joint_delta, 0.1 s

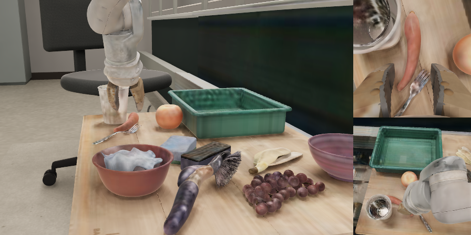R joints -2 51 75 104 -65 47 31, 441 227 64, 14 37 -92, 92 -39 -1, 73. Camera 272 -769 288, 29 92 -25, 95 -30 0

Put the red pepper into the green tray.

R499507499504481495514499
